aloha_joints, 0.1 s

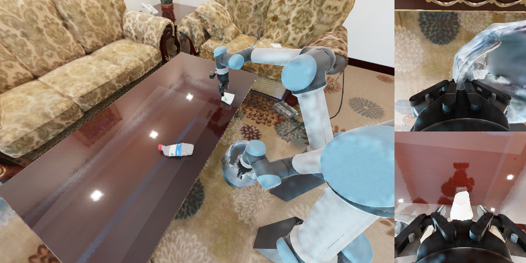R joints -204 -46 65 -96 -97 -30, 688 -411 584, -26 -3 -97, 12 -99 0, 85. L joints -224 -70 142 -161 -90 -44, 360 52 453, 1 0 -100, 0 -100 0, 6. Camera 408 473 1297, 30 -52 -80, -86 -51 1
[-3.911, -1.228, 2.470, -2.814, -1.566, -0.771, 0.07, -3.566, -0.796, 1.135, -1.682, -1.700, -0.526, 1.00]

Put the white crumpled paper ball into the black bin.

[-3.911, -1.228, 2.470, -2.814, -1.566, -0.771, 0.00, -3.567, -0.790, 1.163, -1.708, -1.706, -0.516, 1.00]
